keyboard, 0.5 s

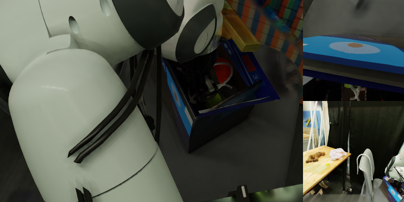R 85 1050 480, 5 97 -25, -41 25 88, 30. Camera 810, -1 91 41, 100 1 0

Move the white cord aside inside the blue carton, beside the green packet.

> d16 r9 w5 k3 j12 x29
